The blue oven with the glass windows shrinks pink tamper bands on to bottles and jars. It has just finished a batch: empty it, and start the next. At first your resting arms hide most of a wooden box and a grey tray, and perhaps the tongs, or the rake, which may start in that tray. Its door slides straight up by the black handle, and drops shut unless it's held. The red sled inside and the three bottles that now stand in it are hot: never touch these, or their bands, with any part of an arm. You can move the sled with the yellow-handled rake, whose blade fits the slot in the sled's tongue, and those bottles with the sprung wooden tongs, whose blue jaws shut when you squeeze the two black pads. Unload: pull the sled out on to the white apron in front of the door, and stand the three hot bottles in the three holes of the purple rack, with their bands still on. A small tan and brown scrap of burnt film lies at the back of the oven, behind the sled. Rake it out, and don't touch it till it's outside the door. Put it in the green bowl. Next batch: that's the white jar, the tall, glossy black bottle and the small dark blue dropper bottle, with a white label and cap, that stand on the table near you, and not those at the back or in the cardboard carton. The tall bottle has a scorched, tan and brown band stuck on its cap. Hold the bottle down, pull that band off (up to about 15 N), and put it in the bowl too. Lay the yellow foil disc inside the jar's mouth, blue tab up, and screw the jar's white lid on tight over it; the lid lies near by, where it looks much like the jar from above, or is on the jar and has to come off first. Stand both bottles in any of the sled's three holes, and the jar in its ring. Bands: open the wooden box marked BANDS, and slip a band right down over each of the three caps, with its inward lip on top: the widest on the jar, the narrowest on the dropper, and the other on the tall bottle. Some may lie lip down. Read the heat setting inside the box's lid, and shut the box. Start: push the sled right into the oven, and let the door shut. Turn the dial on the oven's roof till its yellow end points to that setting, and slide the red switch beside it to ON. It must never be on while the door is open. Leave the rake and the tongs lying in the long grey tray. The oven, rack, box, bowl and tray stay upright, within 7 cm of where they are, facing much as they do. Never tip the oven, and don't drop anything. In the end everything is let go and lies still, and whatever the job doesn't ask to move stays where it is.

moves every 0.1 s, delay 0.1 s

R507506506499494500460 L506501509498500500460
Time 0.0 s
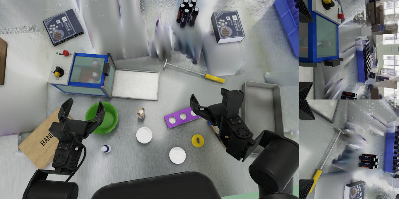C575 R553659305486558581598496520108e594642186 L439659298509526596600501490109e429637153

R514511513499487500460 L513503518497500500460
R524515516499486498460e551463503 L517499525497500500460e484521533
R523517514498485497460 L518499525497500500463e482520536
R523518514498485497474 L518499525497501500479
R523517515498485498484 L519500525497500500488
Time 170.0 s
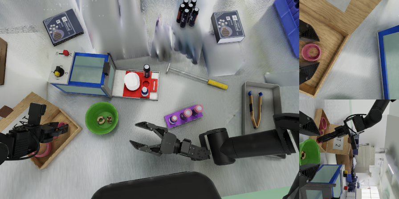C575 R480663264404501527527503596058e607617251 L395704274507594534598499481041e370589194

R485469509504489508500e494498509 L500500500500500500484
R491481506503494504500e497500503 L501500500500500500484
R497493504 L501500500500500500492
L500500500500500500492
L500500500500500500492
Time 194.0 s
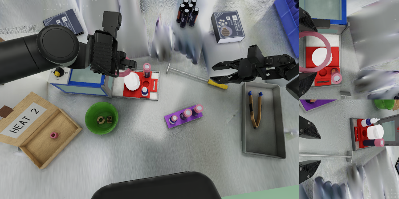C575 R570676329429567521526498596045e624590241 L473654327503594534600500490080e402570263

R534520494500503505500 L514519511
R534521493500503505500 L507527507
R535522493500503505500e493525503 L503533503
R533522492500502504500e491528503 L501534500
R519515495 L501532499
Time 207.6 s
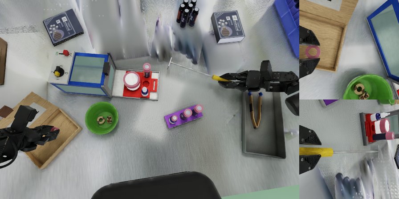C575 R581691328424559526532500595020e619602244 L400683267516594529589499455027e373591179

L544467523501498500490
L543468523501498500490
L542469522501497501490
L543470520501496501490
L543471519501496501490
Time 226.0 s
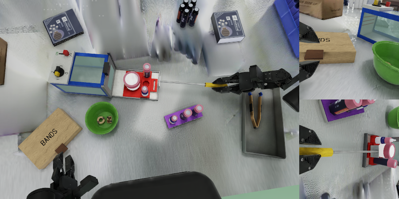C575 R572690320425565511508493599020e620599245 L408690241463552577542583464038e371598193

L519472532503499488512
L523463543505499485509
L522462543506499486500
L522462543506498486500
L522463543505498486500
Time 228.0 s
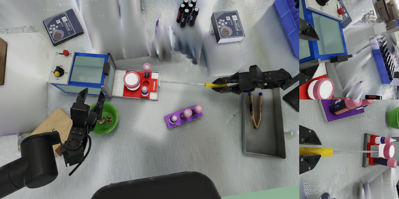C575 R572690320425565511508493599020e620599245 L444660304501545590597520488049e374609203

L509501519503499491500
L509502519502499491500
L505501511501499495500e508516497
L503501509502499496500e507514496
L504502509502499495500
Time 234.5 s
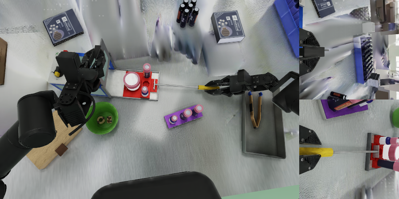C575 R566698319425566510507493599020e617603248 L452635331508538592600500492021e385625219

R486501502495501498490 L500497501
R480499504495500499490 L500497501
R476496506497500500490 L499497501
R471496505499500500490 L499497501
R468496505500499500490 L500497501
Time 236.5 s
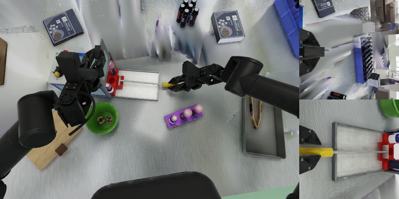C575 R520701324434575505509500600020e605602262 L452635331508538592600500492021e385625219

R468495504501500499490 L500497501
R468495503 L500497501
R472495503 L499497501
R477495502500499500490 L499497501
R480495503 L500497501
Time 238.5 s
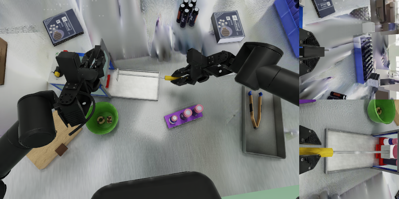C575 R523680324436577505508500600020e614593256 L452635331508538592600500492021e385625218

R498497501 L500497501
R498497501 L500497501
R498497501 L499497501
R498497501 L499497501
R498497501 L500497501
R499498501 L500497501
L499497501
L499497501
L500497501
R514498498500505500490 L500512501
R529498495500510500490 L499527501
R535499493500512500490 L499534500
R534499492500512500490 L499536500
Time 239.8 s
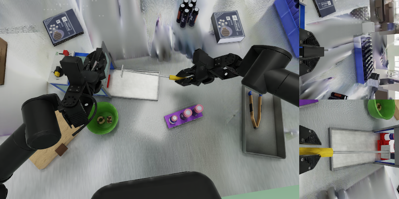C575 R530678323437576511517499599020e617592252 L452641332508537593600500492021e385627216

R535499491500512500490 L499538500
R534500492500511500490 L499537500
R533500491500510500490 L499535499
R533500491500511500490 L499535499
R535500491500512500490 L499529500e510512491
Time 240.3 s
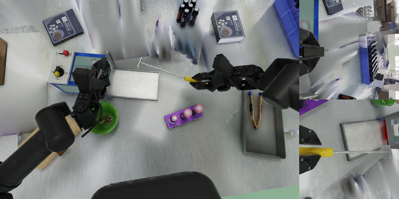C575 R549677320440576526538499592020e626588237 L452659332508537593600500492021e388632211

R536500491500512501490 L499522500e509511493
R534500491500511501490 L499516500
R534501490500511500490 L499509500500499500530
R534500488500512500490 L499504500500499501530
R525501491500509500490 L500501500500500500527
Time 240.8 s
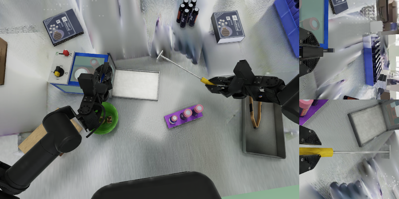C575 R564677317446575537555498584020e630585225 L452666332507537593600500492031e391635209

R521502490500507500490 L501501499500500500511
R520501489500508501490
R527502485499510500490 L500496496
R527503482500511500490 L500491492
R524503482500510500490 L497481486499500500500
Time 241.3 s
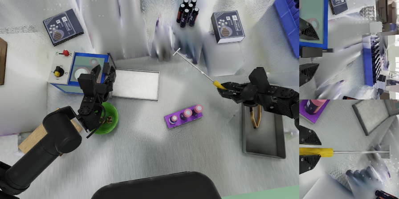C575 R578677312453575547569498572020e632581213 L452664331507537593600500493049e390633208

R521505481499509500490e500486483 L495473482498500501500
R516503485500507500490e499487489 L495473484
R518505480499507500490 L486480492494500502485
R521506477499510501490 L476487497488500502485
R524506475500511500490 L468479504488499503489
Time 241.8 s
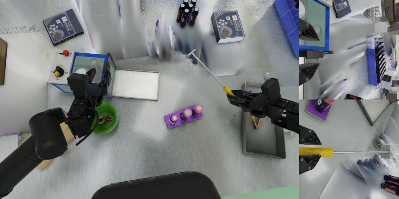C575 R588678304460574554579498561020e631575204 L447656324507548587600499492039e383625209

R523506473500511500490 L467479504488499504500
R523506473499511501490 L466481505488499504500
R523506474499511501490 L465484505487498504500
R524506475500511500490 L466488505486498504500e497484522
R523506474500511500490 L467490506486499504500
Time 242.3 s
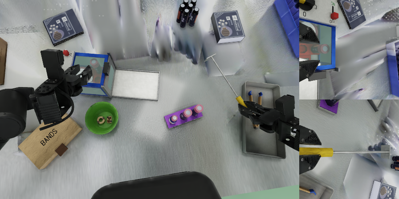C575 R599680294470574561589498546020e630571194 L433651323504568573600502493036e378613216

R523506473499511500490 L467494507485499503500
R523505474499511501490 L468498506484498503500
R523505474500511501490e495489491 L468501505483498504500
R524506474500511500490e495489492 L469503505483499504500
R524508472498511500490 L469505505483499503500
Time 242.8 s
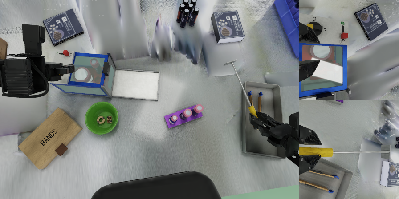C575 R612681281483573567596499526020e627566187 L415651324498588547600506493036e380605232

R524506473499511500490 L469505504483499503500e509472533
R524504474500511500490 L469506504482499504500e512468535
R525505474500511500490 L467504504482498504500
R526505474500512500490 L480502504490499503500
R525505474500512501490 L491499503497499502500
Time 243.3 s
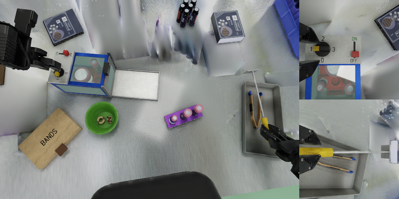C575 R623683270494573568600499509020e625564182 L403654324494597521599508493036e385595246

R519505479500509501490 Le497489499
R516504483500507500490 Le496487498
R514502486500506500490 L496498500
R513502487500506500490 L498500499
R508501492500503500490e500498501
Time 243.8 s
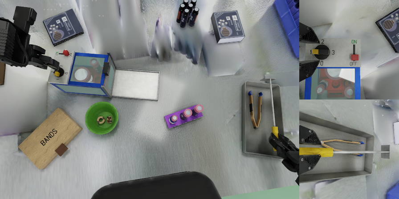C575 R632685262504573569600500495020e623563178 L402654325493598520599508493036e385591248

R506501493500503500490e500498502 Le497490497
R506502492 L498500499e496487497
R505503492499503500490 L496498500
R506502493499503500490 L497500500
R505501494
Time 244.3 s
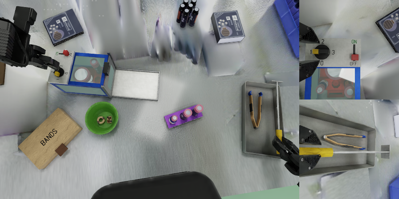C575 R635685259507573568599500490020e623563178 L402654325493598520599508493036e384588247

R505501494500502500490
R506501493500503500490 Le498492498
R504501495 Le498491498
R502501498 L497498500
hold
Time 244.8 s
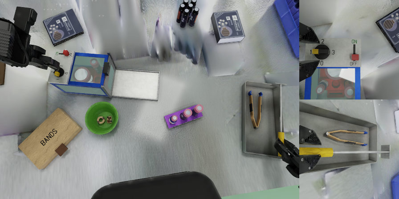C575 R637686257509573568599500487020e623564177 L402654325493598520599509493036e384586247

hold
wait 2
R498510502 L499511500
R495521504 L498522502
R493529504 L499525502
R495532503 L501522503
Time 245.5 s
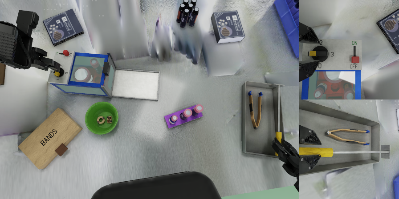C575 R636693257510573568599500486020e625569180 L400660325492598520599509493036e384587247

R497529501 L502517503
R498524501 L502514502e501498501
R499516501 L502507502500500499475e500494500
R499510501 L499501500500500501475
R499508500 L498499500500500501481
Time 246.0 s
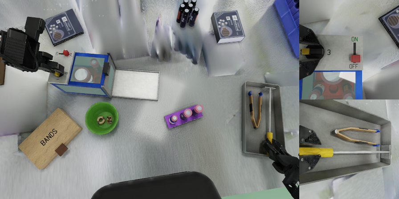C575 R636702258510573568599500486020e628577185 L401666326493598520599508493024e384589247

R499508500 L500500500500500500493
R499505500500499500518
R499501501500499500518
R499500500500500500515
R499501500499500500507
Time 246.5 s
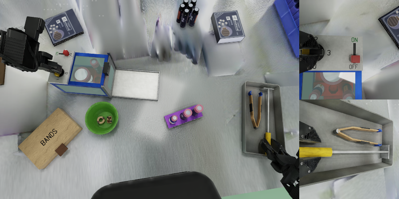C575 R636704258510572568599500486033e629580186 L401665326493598520599508493013e384588247

R499501499
hold
R499501498
R499501498
R499501498 L499500500500507502500
R499501498 L500500500499514503500
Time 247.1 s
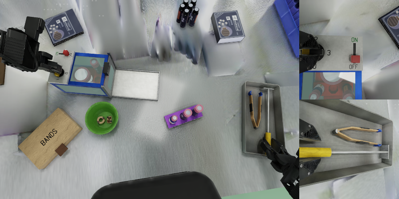C575 R636704258510573568599500486037e629579186 L401665326493598520599508492013e384588247

R499496498 L500500500499519504500e503489505
R499490498 L500499501499521505500e501486503
R500477499 L499499500499520505500
R500471499 L499499500499517505500
R501471499 L499499500499513504500
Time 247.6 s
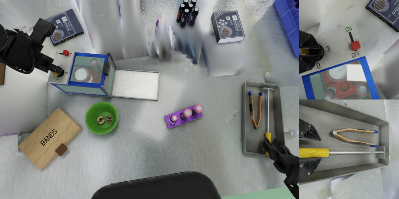C575 R635699258509573568599500486037e627574183 L401666327494598520591513460014e385584249

R500477499 L499499499499510503500
R500481499e495482497 L498499500500508502500e498484497
R500485499e496485499 L498499500500507502500e498483498
R500488498 L498499500500506502500
R500491498 L498499500500504502500
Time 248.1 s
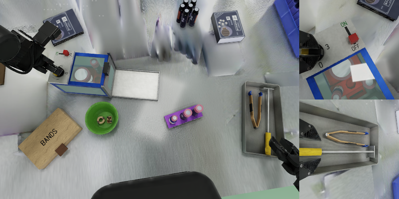C575 R635688258509573568599500487037e624565179 L401666327494598520582516445014e385579248

R500493499 L498499500500503502500
R500493499 L498499500500503501500
R500493499 L498499500500503501500e500489499
R500493499 L498499500500503501507e500488499
R499495499 L498499500500503502500
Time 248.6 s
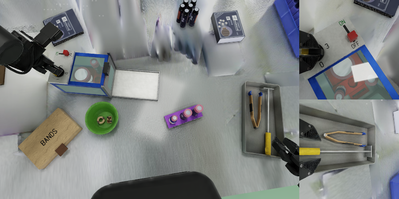C575 R636684258510573568599500486037e623562178 L401666326494598520579517441014e384576247

R499498499 L498499500499512504500
L498499500499522505500
L498499500499526506500
L498499500499526506500
L498499500499526507500
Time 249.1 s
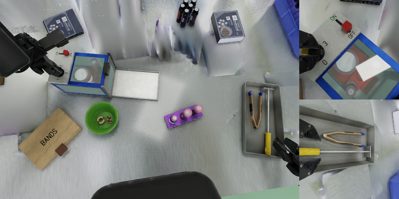C575 R635683258510573568599500486037e622561178 L402666326494598519552519417015e383571245

L497499500499526506500
L497499500499526506500
L497499500499526506500
L497499501499526506500
L497499501499526506500
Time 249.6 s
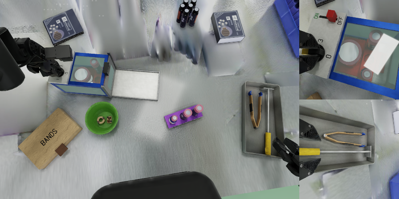C575 R635684258509573568599500487037e622561178 L402666326493598519504520402015e381568241

L497499501499514503500e496504495
L497499501500503501500e497505497
L498499502
L498499501
L498499501
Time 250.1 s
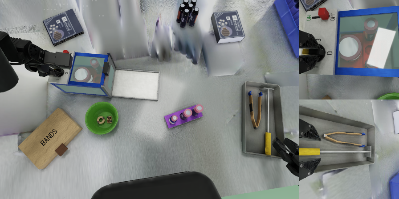C575 R635684258509573568599500487037e622561178 L401666326493598519491519402014e380568240

L498499501
L498499501
L498499501
L498499501
L498499501
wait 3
L499499501500500500514
L499499501500500500510
L502500500500500499507
L504501499
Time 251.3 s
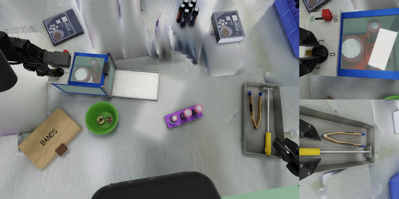C575 R635684258509573568599500487037e622561178 L400665327492598520492519402024e380568239

L504501498
L504501498
L504502498
L505495497
L506488496
L513476509501501500476
L520469522503501500476
L524478531505502500484
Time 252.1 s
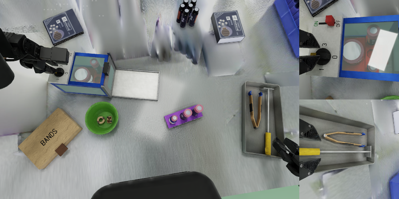C575 R635684258509573568599500487037e622561178 L403657331492597522493522403000e382567241

L522493531505502501500
L522509528504502501500
L523515527504502500500e516512523
L520517524504501500500e514515521
L516521515
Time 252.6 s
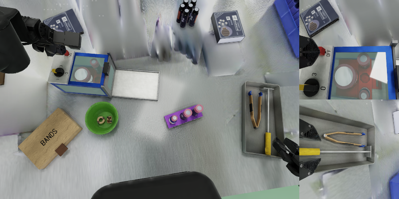C575 R635684258509573568599500487037e622561178 L410657345490594532491531405000e388567250

L513524508
L506523502
L502519499
L497512498
L493507498
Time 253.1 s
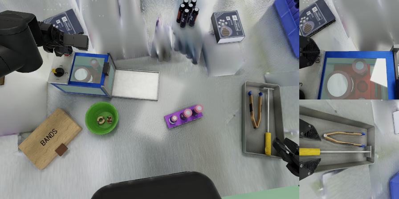C575 R635684258509573568599500487037e622561178 L411665350490594533491532406000e391571254

L489504498
L487504498
L489503498
L490503498
L492503498
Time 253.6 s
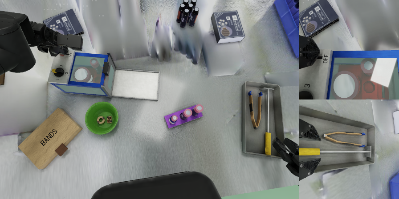C575 R635684258509573568599500487037e622561178 L406665350491594533491533406000e389572253

L493503498
L500497497
L504490497
L508471497e495492493
L512457497e495488491
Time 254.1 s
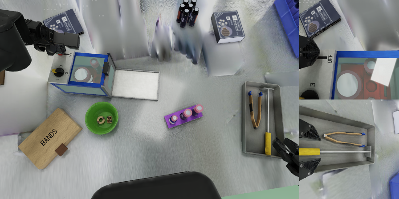C575 R635684258509573568599500487037e622561178 L404662349490594532491531405000e388571251

L512462491501501499540
L509474482501502499540
L505483474500501499540
L505483474499501499540
L506491484499502500532
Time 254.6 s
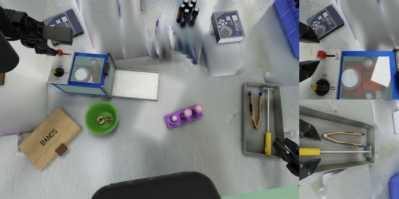C575 R635684258509573568599500487037e622561178 L406646341490594533492533406048e384566244

L505498494500502500522
L504503496499501500509
L503502497
L504502498
L505503497
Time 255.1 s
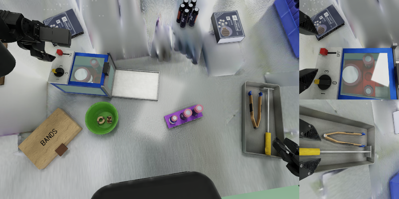C575 R635684258509573568599500487037e622561178 L406645340490593534491533406070e382566242

L505503497
L505503497
L504503498
L504503498
L504502498
L504502498
L504502498
L504502498
L503502498
L502502499
hold
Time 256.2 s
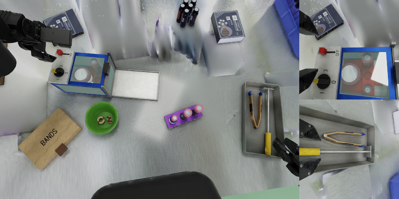C575 R635684258509573568599500487037e622561178 L407645340490594533491533406070e382566242

hold
hold
hold
hold
hold
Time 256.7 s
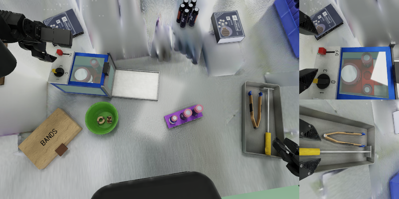C575 R635684258509573568599500487037e622561178 L407645340490594533491533406070e382565242

hold
hold
hold
hold
hold
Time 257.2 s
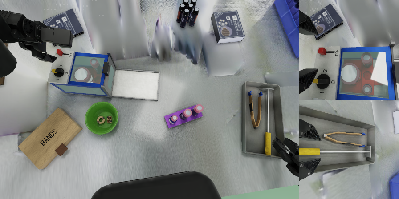C575 R635684258509573568599500487037e622561178 L407645340490594533491532406070e382565242

done
